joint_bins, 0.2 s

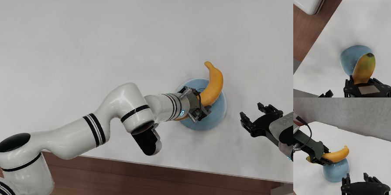R joints 52 71 -23 80 -73 -40 -7, 402 -224 121, 61 43 -67, 58 -82 1, 44. L joints -58 -122 -57 -53 143 -43 -188, 419 -95 105, 37 -45 -81, 74 67 -3, 36. Camera 95 0 1091, 31 4 -95, 13 -99 0

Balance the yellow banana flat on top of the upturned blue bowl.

128 128 128 128 128 128 128 188 125 130 138 133 123 135 124 0
